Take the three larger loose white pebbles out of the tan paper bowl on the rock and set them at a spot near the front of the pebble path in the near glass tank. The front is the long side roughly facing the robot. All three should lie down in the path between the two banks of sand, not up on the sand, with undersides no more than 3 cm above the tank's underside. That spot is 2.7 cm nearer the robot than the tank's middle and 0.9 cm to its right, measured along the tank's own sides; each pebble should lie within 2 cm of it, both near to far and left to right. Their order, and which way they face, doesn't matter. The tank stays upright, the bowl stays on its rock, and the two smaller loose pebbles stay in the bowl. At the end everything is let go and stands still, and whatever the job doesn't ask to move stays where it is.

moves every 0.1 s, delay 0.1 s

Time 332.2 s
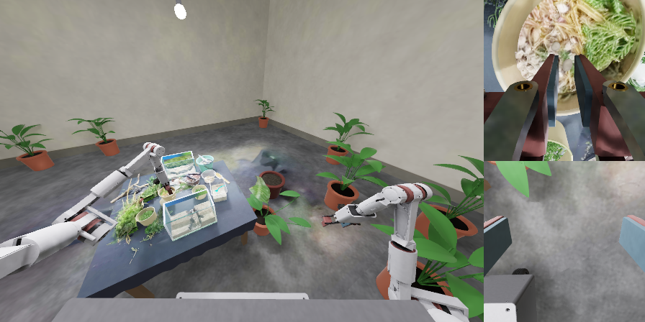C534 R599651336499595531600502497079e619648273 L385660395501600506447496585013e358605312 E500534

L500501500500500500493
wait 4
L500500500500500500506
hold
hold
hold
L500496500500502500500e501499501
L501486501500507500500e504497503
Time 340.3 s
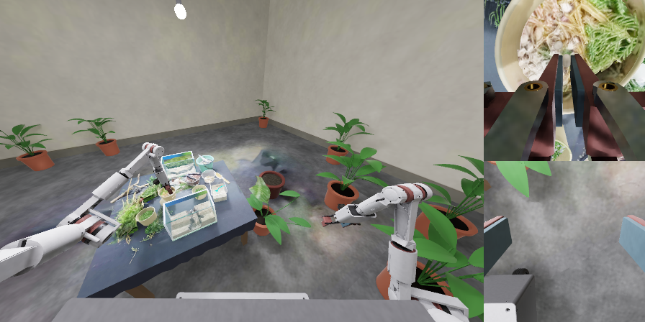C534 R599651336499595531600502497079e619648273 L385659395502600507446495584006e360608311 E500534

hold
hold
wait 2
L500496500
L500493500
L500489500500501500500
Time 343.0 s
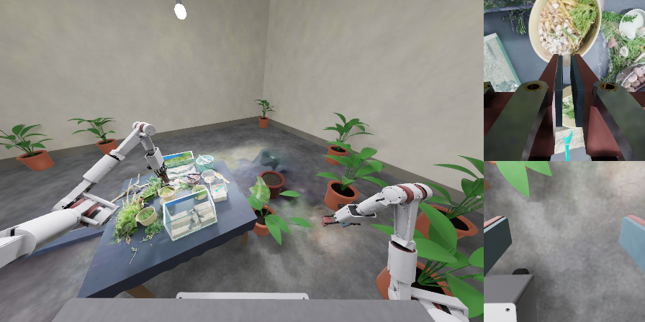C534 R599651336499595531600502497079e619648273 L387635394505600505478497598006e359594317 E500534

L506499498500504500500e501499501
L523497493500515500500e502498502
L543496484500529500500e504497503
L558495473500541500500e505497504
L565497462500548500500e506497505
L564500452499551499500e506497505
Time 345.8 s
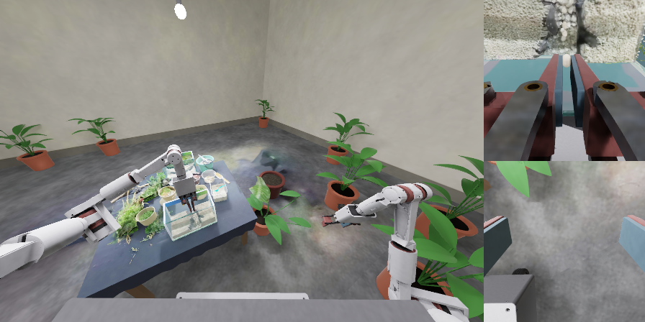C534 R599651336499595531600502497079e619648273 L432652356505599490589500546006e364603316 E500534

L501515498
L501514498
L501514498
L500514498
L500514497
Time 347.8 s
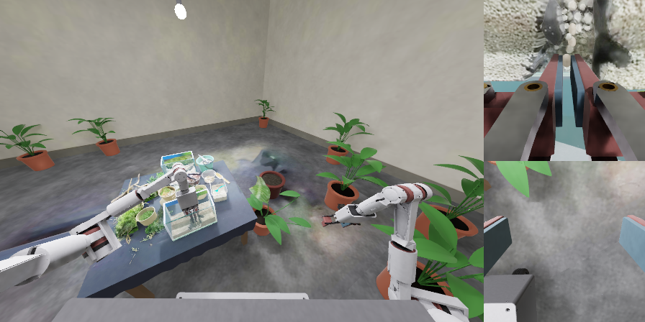C534 R599651336499595531600502497079e619648273 L433670353506599489589500545006e365617309 E500534

L500503499499499500500
L500503499
L500502500
L500502500
L500502500
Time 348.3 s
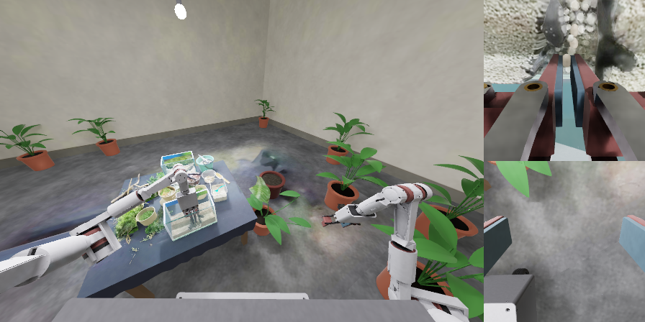C534 R599651336499595531600502497079e619648273 L433672353506599488589500546006e366617308 E500534

L501502500
L500503499
L500503499
L500502500
L500502500
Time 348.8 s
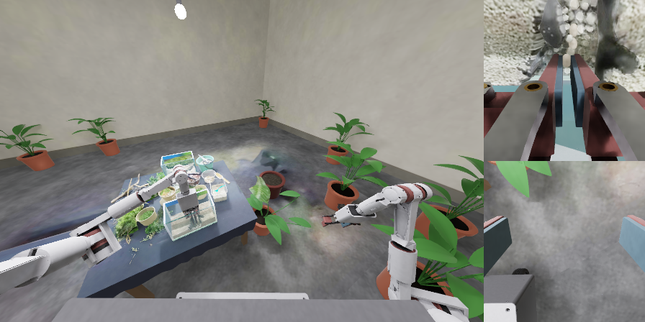C534 R599651336499595531600502497079e619648273 L433673353506599488589500546006e366618308 E500534

L500502500
L500502499
Le503505497
Le503505498
hold
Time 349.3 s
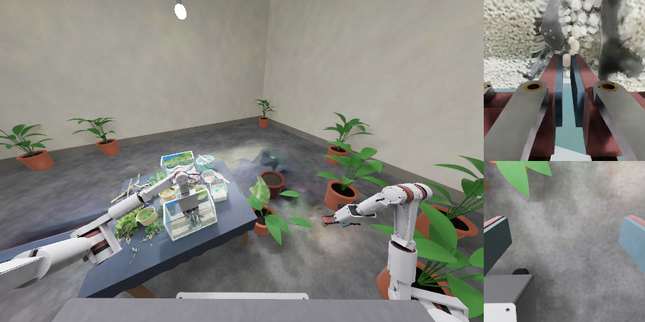C534 R599651336499595531600502497079e619648273 L433674353506599488589500546006e366619307 E500534

hold
hold
L500500500500500500508
L500500500500500500508
L500500500500500500506
hold
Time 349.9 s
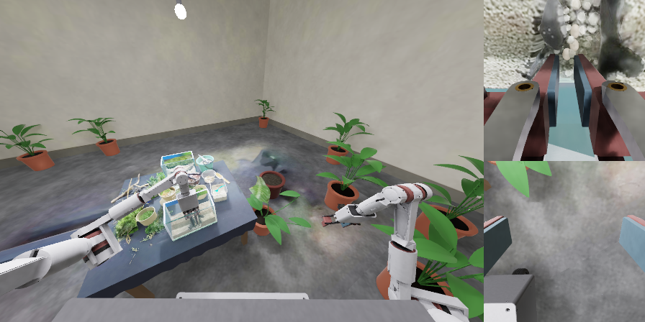C534 R599651336499595531600502497079e619648273 L433674353506599488589500546013e367618308 E500534

hold
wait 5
L500476506e502490509
L498422516501499500500e508465527
L495382520504500501500e512446538
L495399514505501501500e511452530
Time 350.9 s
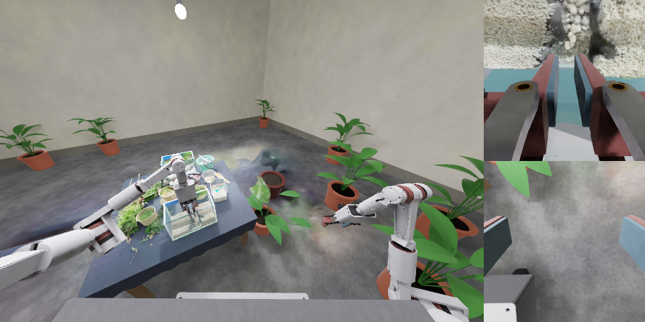C534 R599651336499595531600502497079e619648273 L431647357504599488588502547013e368611313 E500534

L499453506e505477513
L501491502
hold
hold
hold
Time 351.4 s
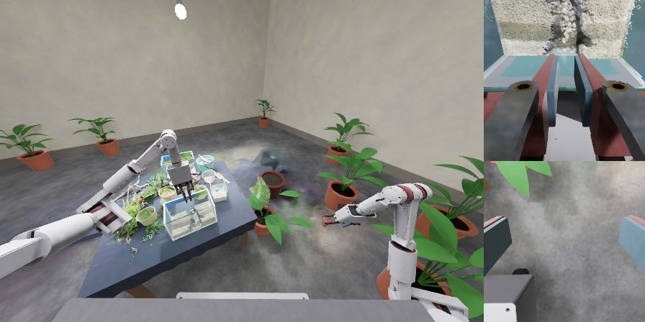C534 R599651336499595531600502497079e619648273 L431635359504600492589500546013e371601320 E500534

hold
hold
hold
hold
hold
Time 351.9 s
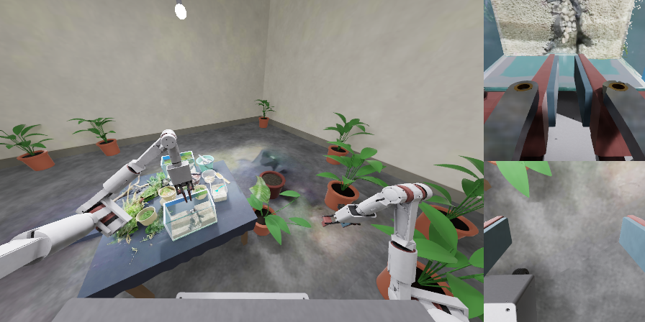C534 R599651336499595531600502497079e619648273 L431635359504600492589500546013e371601320 E500534

hold
hold
hold
hold
hold
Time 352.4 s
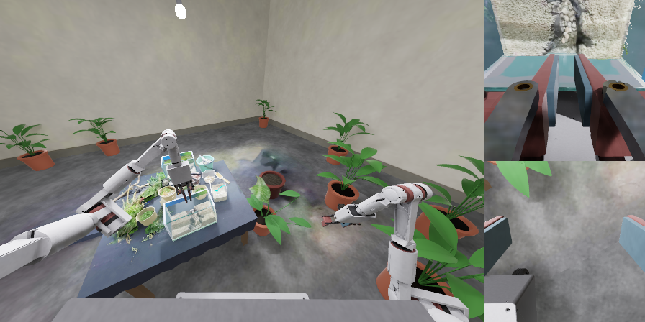C534 R599651336499595531600502497079e619648273 L431635359504600492589500546013e371601320 E500534

done
